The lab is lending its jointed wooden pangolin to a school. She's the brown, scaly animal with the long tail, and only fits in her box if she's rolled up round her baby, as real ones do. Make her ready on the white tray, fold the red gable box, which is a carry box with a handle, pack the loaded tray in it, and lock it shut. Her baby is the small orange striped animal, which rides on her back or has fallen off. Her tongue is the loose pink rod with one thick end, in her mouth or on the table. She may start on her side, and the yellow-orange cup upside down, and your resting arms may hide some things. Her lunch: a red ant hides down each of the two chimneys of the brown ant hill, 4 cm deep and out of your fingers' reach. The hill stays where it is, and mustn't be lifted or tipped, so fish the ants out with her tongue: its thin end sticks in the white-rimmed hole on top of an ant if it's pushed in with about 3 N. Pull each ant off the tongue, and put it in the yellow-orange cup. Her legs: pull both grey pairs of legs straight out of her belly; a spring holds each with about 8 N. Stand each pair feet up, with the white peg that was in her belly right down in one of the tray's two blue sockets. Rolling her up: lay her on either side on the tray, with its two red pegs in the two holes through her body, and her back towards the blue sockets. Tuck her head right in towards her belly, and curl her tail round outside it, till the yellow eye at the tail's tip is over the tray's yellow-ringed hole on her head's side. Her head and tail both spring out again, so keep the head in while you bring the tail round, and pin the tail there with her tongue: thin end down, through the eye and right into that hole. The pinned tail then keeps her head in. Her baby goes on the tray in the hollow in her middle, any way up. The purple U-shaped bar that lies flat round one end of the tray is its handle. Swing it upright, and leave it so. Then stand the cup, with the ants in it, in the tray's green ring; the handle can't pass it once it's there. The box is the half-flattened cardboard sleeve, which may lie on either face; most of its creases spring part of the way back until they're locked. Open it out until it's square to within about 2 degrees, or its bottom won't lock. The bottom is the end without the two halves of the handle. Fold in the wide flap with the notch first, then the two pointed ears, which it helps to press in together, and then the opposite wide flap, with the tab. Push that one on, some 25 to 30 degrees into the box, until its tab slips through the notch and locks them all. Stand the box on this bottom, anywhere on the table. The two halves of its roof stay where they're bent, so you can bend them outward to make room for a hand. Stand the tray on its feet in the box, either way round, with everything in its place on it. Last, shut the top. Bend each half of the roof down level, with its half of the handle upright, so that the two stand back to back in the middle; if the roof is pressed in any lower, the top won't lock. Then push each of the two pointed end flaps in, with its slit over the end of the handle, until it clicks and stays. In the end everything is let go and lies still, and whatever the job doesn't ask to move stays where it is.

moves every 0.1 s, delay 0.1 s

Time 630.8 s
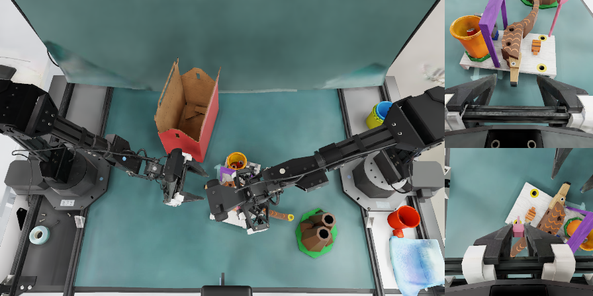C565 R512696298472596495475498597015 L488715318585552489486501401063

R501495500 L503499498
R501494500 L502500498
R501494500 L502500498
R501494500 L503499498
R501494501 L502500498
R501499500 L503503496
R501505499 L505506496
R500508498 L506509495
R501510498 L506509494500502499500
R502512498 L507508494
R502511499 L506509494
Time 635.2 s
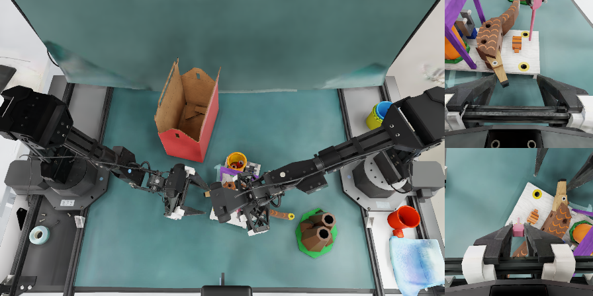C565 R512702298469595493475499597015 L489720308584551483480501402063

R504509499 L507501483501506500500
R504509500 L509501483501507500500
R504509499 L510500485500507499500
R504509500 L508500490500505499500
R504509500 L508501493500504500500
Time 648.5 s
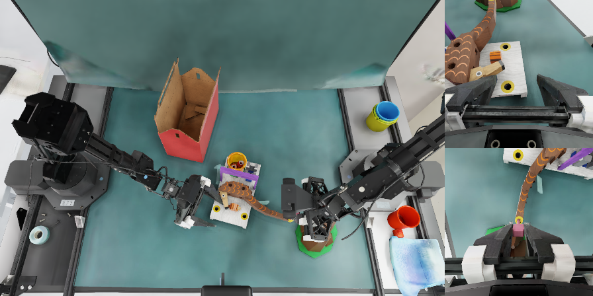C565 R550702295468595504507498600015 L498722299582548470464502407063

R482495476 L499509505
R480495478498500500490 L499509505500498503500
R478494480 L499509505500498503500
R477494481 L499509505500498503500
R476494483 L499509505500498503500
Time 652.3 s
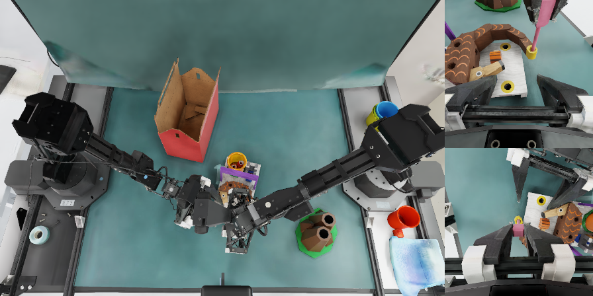C565 R504702290471596507506494600015 L498722299582548470464502407063

R496491502 L499509505500498503500
R497491501 L499509505500498503500
R497492501 L499509505500498503500
R496491501 L499509505500498503500
R496491501 L499509505500498503500
R496491501 L499509505500498503500
R497491501 L499509505500498503500
R497492501 L499509505500498503500
R497492501 L499509505500498503500
R497492501 L499509505500498503500
R497492501 L499509505500498503500
R497493501 L499509505500498503500
R497493501 L499508505500498503500
R497493501 L499509505500498503500
R497493501 L499509505500498503500
R498493501 L499509505
R498494501 L499509505500498503500
R498494501 L499509505500498503500
R499494500 L499509505500498503500
R499494500 L499509505500498503500
R499494500 L499509505500498503500
R499494500 L499509505500498503500
R499494500 L499509505500498503500
R499494500 L499509505500498503500
R499495500 L499509505500498503500
R499496500 L499509505500498503500
R499497500 L499509505500498503500
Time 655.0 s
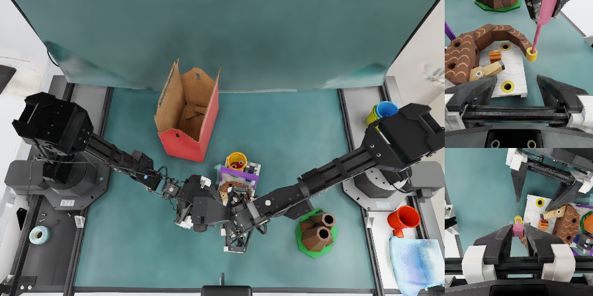C565 R504700291470595507507495600015 L498722299582548470464502407063

L499508505
L499509505500498503500
L499509505500498503500
R496499504501500499490 L499509505500498503500
R493499508 L499509505
R491501512 L499509505500498503500
R490505513502501498490 L499509505500498503500
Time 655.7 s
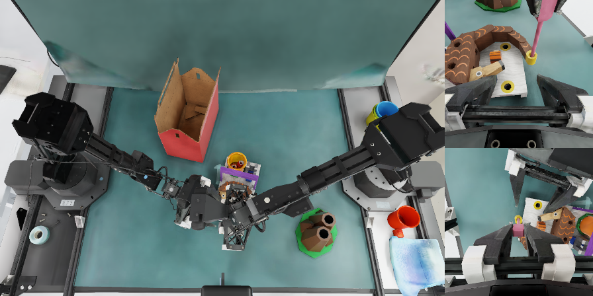C565 R502698292469595507506495600015 L498722299582548470464502407063

R492507512 L499509505500498503500
R493510511502500497490 L499509505500498503500
R494511511 L499509505500498503500
R495512511 L499509505500498503500
R497512509 L499509505500498503500
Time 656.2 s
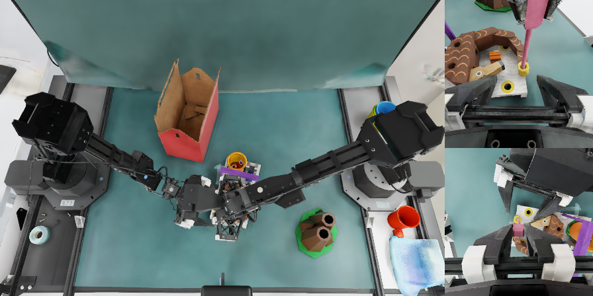C565 R498696297469595508507493600015 L498722299582548470464502407063

R498513509 L499509505500498503500
R498512508 L499509505500498503500
R498512508 L499509505500498503500
R498512506 L499509505500498503500
R498513506 L499509505500498503500
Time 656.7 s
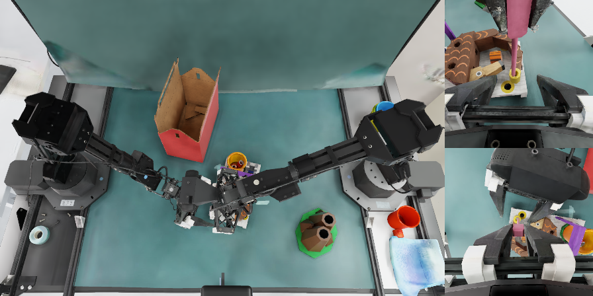C565 R497696301469595509507493600015 L498722299582548470464502407063

R498512507 L499509505500498503500
R498512506 L499509505500498503500
R499512503 L499509505500498503500
R500512501 L499509505500498503500
R501512499 L499509505500498503500
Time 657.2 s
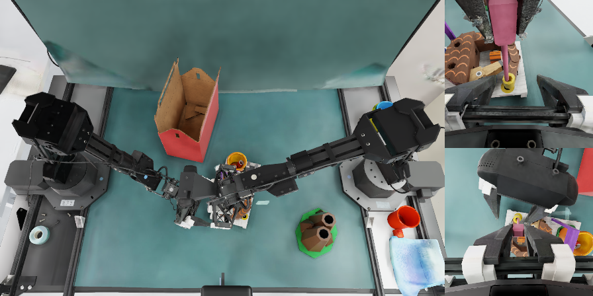C565 R496696304469595509507493599015 L498722299582548470464502407063

R501512499 L499509505500498503500
R501510499 L499508505
R501509500 L499508505
R501508500 L499509505500498503500
R501506499 L499509505
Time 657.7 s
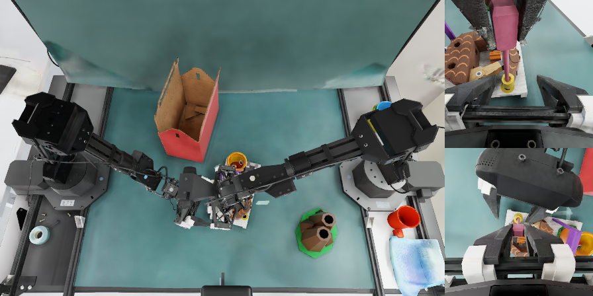C565 R496698303470595509507493599015 L498722299582548470464502407063

R501506500 L499509505500498503500
R501506499 L499509505500498503500
R501505500 L499509505500498503500
R501505500 L499509505500498503500
R501504500 L499509505500498503500
R501503500 L499509505500498503500
L499509505500498503500
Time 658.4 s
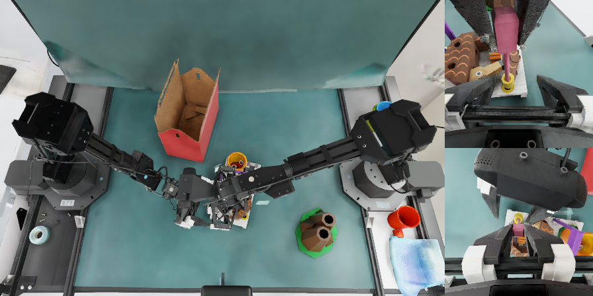C565 R496699303471595509507493599015 L498722299582548470464502407063

L499509505500498503500
L499509505500498503500
L499509505500498503500
R501503500 L499509505
R501505501 L499509505
R501506501499500500490 L499509505500498503500
R502508501 L499509505500498503500
R502508502 L499509505500498503500
R502509502 L499509505500498503500
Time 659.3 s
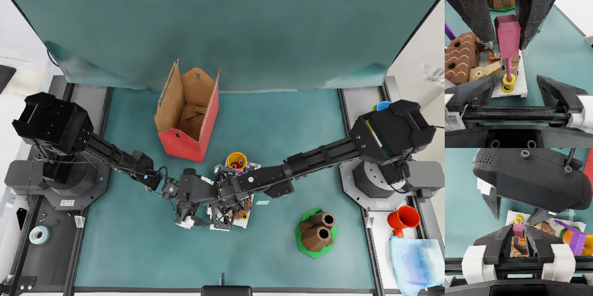C565 R495700303470595508507494600015 L498722299582548470464502407063

R502509501 L499509505500498503500
R502509502 L499509505500498503500
R502508502499500500490 L499509505500498503500
R503508503 L499509505500498503500
R503507503 L499509505500498503500
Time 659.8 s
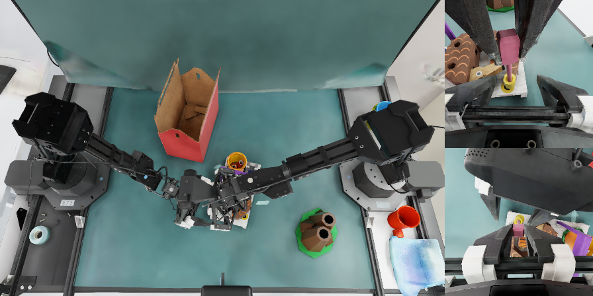C565 R495703304470595507507494600015 L498722299582548470464502407063

R502506502498500500490 L499509505500498503500
R502506501 L499509505500498503500
R502505501498500501490 L499508505
R503505501 L499509505500498503500
R503504500 L499509505500498503500
